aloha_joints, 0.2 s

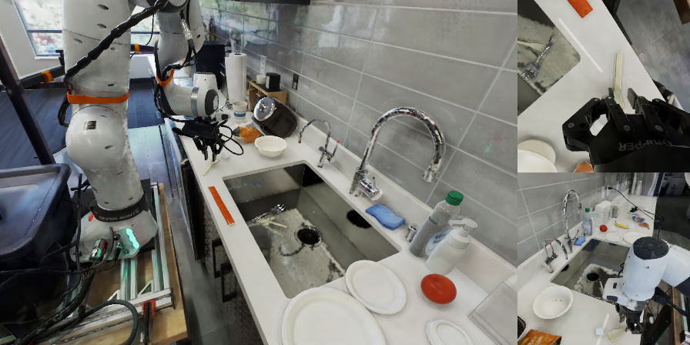R joints 2 13 39 -148 -25 157 10, 300 310 217, -1 -2 -100, -81 59 -1, 33. Camera 132 -616 787, 32 76 -57, 93 -36 5
[0.043, 0.235, 0.685, -2.589, -0.440, 2.746, 0.176, 0.37]

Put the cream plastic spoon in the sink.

[0.046, 0.241, 0.683, -2.590, -0.447, 2.749, 0.184, 0.36]
